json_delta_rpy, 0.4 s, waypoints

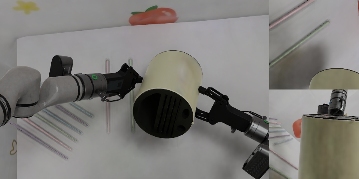R 287 -163 163, 66 74 -14, 52 -32 79, 62. L 378 -20 166, 14 -71 -69, 69 -43 58, 0. Camera 183 34 902, 22 -5 -97, -22 -98 0

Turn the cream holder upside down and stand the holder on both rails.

{"right": {"position": {"x": 19.5, "y": 32.0, "z": 26.5}, "rotation": {"roll": -7.9, "pitch": -19.3, "yaw": 13.3}}, "left": {"position": {"x": -3.3, "y": 12.8, "z": 30.0}, "rotation": {"roll": -2.4, "pitch": 0.7, "yaw": -0.1}}}
